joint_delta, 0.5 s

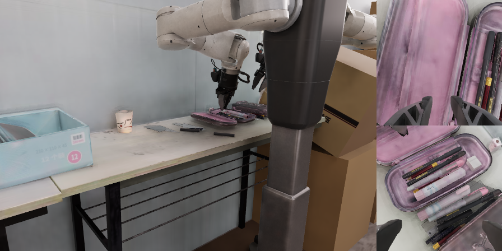R joints -155 -22 148 -132 34 47 49, 281 -283 142, 28 37 -89, 80 -60 0, 82. L joints 10 -77 11 -105 -155 -14 74, 327 -95 73, 25 -15 -96, 10 -98 18, 19. Camera -405 869 315, 68 -69 -26, -71 -70 1

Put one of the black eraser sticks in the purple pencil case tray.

L466591532434473431521501
